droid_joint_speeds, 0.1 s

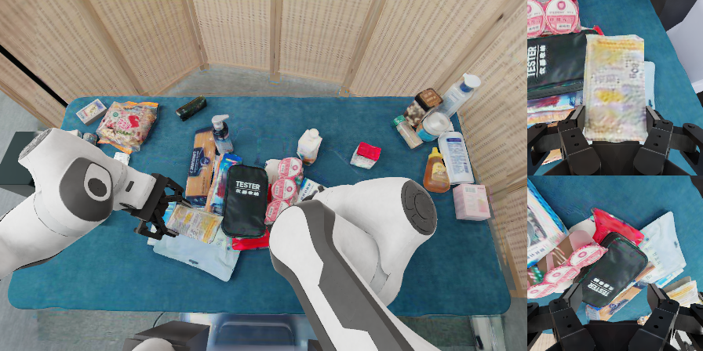R joints 16 -20 8 -157 50 146 77, 380 -37 213, 11 47 -88, -68 68 27, 73. L joints -7 -12 16 -154 -30 126 86, 357 215 162, -12 -48 -87, -98 20 2, 64. Camera 230 -16 840, 36 6 -93, 12 -99 -1

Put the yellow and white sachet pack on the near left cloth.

[-0.01, 0.05, -0.13, -0.04, 0.28, -0.04, -0.02, 0.14, 0.22, -0.15, 0.15, -0.20, 0.17, 0.00, 0.10, 0.71]
